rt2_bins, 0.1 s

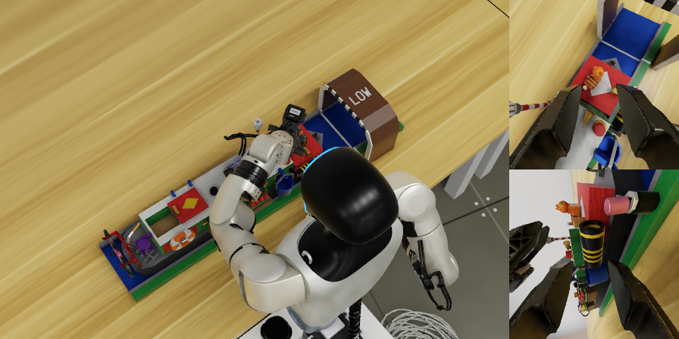R 207 -157 86, 94 20 -27, -27 -6 -96, 37. L 296 -161 143, 32 -58 -75, -88 -48 0, 35. Camera -308 417 1554, 37 -29 -88, -62 -79 0

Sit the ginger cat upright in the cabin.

0 128 128 128 128 128 128 139 130 124 123 128 128 128 140
